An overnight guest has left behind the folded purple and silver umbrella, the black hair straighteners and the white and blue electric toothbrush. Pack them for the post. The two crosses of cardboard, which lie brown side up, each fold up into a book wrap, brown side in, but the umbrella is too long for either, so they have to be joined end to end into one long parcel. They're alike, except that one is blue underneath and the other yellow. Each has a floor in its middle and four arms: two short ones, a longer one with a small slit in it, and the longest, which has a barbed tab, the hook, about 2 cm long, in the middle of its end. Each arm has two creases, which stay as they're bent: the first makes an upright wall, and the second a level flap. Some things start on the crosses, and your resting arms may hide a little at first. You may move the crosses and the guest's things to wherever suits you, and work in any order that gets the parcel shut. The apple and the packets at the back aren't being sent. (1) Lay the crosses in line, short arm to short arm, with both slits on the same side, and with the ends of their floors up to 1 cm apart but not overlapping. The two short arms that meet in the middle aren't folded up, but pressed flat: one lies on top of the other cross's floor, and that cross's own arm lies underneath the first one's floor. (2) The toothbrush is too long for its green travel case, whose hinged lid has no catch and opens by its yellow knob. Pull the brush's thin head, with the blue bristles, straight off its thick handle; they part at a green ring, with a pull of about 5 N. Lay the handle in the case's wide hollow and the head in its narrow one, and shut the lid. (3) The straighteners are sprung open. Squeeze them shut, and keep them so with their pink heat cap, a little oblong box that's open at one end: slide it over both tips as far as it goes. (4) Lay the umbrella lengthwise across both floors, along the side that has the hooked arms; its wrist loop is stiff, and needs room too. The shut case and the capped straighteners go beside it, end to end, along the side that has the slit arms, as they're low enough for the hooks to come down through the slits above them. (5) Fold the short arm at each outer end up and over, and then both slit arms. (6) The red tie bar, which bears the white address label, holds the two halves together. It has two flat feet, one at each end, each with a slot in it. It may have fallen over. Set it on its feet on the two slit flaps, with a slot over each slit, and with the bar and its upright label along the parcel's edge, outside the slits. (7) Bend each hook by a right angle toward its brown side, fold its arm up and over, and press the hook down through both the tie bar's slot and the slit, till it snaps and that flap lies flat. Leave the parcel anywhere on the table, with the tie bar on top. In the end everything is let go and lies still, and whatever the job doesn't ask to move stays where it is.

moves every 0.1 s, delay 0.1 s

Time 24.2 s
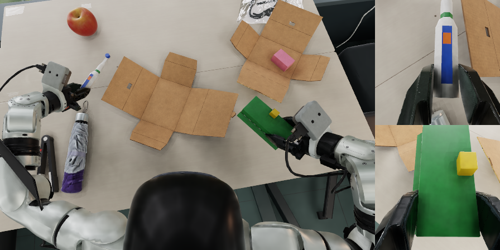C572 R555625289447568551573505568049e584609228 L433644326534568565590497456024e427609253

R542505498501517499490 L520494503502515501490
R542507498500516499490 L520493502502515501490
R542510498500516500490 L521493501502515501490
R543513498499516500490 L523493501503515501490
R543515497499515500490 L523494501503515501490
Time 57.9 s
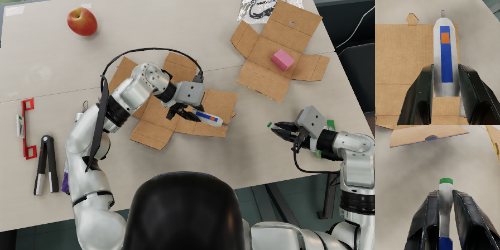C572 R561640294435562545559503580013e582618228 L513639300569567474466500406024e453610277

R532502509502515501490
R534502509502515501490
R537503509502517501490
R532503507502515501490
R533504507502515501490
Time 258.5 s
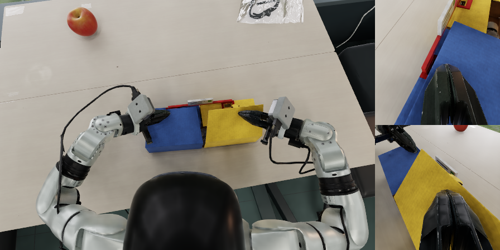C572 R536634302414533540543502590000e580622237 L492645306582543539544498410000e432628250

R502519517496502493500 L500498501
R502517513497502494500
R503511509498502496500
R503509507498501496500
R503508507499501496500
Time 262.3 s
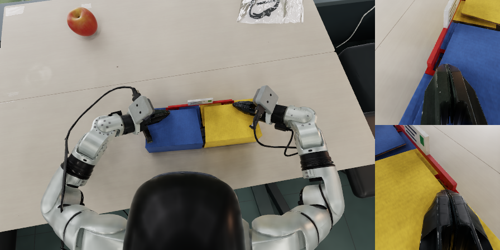C572 R536649314420545540545501589000e575626248 L491650308582541540544501410000e433630249

R501506497497501499500 L499506498
R500503498 L499503498
R500503498 L499503499
R500502498 L500502499
R500502498 L500502499
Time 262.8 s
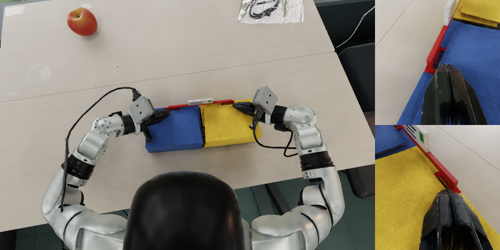C572 R536650314420546540545501589000e575626248 L491650308582541540544500410000e433630249

R500502499 L499502499
R500502499 L500502499
R500502499 L500502499
R500502499 L500502499
R500502499 L499502499
R500502499
R500502499
R500502499
R501503499 L499503499
R501505498 L499504499
R502506498 L498505498
R502507498 L498506498
R502507498 L498506498
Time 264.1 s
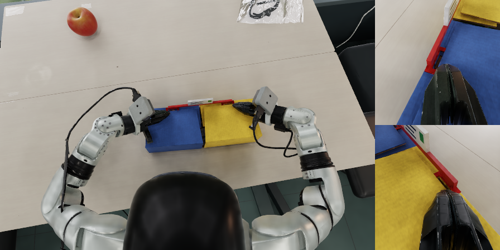C572 R536650314420545540545500589000e575626248 L491650308582540540544501410000e433630249

R501506498 L498506499
R501506498 L498505499
R501506498 L498505498
R502507498 L498505499
R502507498 L498505499
R502506498 L498505498
R501506498 L498505499
R501506498 L498505499
R502506498 L498506499
R502506498 L498505499
R502507498 L498505499
R502506498 L498505499
R501497499499500500500 L499496499499500500500
R499488500 L500488500500500500500
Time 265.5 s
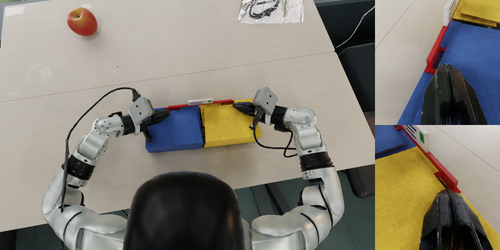C572 R536650314420545540545500589000e575626248 L491650308582540540543501410000e433630249

R504478498 L495478497
R508468497501501501500 L490468495501498499500
R516461494505502503540 L484462490503493497540
R522461491506503504540 L482460487506488495540
R516469494506502503540 L488467491507491495540
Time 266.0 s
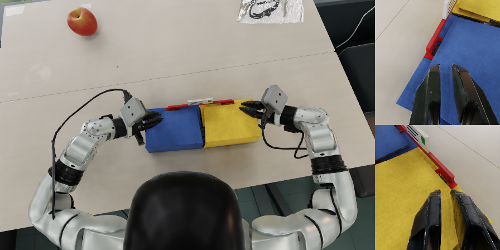C572 R542645310423549540549505587021e578622245 L485647303578547542549496413022e429626245

R516470496506503504538 L490467493509491495538
R518472494506503503525 L488470494509490496525
R521473493506504503510 L486473492508490497510
R511476498507501503500 L493474498508494497500
R508477500507501502500 L494476500508495497500
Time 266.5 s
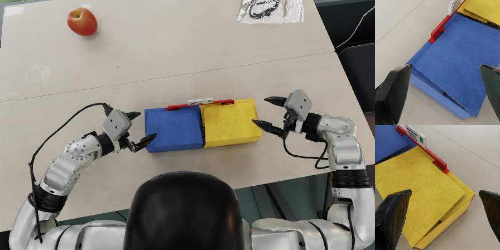C572 R551639306424547545554506584069e582617238 L478641297571544555563496422070e425623233

R509479499506501502500 L494479499507495497500
R511481498505502501500 L493481497506495497500
R508481499506501502500 L495481499506496497500
R507482500506501501500 L496482500506496498500
R506482501506500501500 L497483500506497498500
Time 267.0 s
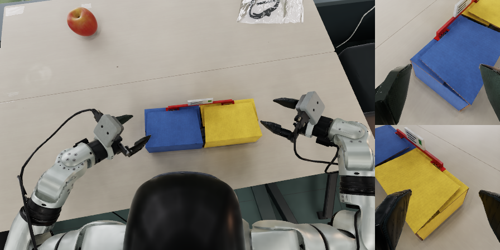C572 R556636303425546548557506582069e583615235 L474639295566543561569497427070e425622227

R507483501506501501500 L497484500506497497500
R507484501506501501500 L497484500506497497500
R506485501505501501500 L498485501506497498500
R503485502505500501500 L500486502505498498500
R501487503505499501500 L501488503505500498500
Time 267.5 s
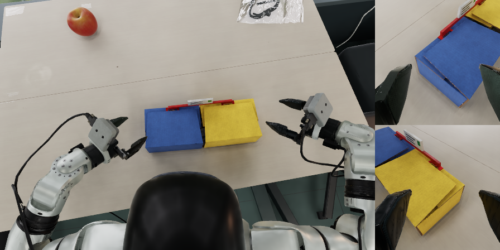C572 R558634302426545550558506581069e583614233 L472637293563542565572498431070e425622224

R501488503505499500500 L502489503505500498500
R501489503505500500500 L502489503505500498500
R500489503505500500500 L501489504505500498500
R499491502504499500500 L501492503504500498500
R499494502 L501495501
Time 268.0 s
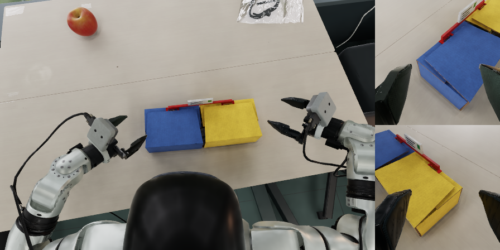C572 R559632303426543551558504581069e583614233 L472635294564540566572499431070e426622224

R500497501 L500497501
hold
hold
hold
hold
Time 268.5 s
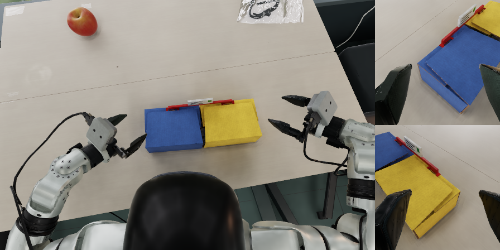C572 R559631303425543551558502582069e583614233 L472634294564538567572499431070e426622224

hold
hold
hold
hold
hold
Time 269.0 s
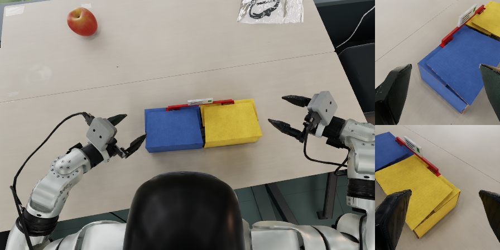C572 R559631303425543551558503582069e583614233 L472634294564538567573499431070e426622224

hold
hold
hold
hold
hold
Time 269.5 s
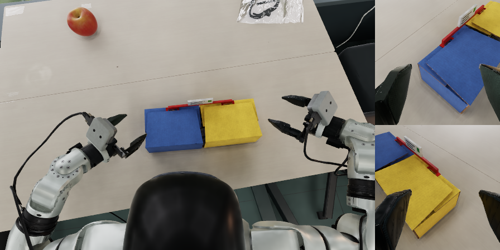C572 R559631303425543551558503582069e583614233 L472634294564538567573499431070e426622224

done
